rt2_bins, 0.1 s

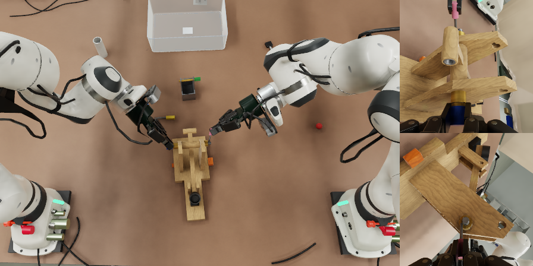R 223 -49 180, -42 84 -33, -71 -7 70, 9. L 180 97 163, -56 -63 -53, -66 -5 75, 20. Camera -239 -15 1154, 42 1 -91, 0 -100 -1

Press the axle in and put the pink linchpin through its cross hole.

0 128 128 128 128 128 128 255 128 128 128 128 128 128 255
